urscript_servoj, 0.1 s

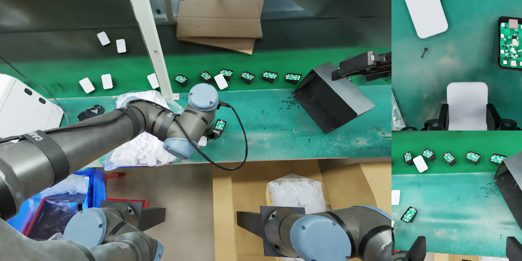R joints -80 -59 -110 -81 96 7, 368 -347 397, 34 15 -93, 9 -99 -12, 87. L joints -115 -96 -128 -45 91 -12, 334 -1 58, 3 -1 -100, -24 -97 0, 44. Camera 75 1 765, 37 3 -93, 3 -100 -2
servoj([-1.3885, -1.0283, -1.9219, -1.4050, 1.6739, 0.1219]) # right
rq_move(2) # right
servoj([-2.0155, -1.6828, -2.2290, -0.7938, 1.5826, -0.2096]) # left
rq_move(127) # left

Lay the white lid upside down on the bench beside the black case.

servoj([-1.4890, -1.1816, -1.8756, -1.4970, 1.9427, -0.0964]) # right
rq_move(0) # right
servoj([-2.0557, -1.5756, -2.3035, -0.6420, 1.6029, -0.2204]) # left
rq_move(245) # left
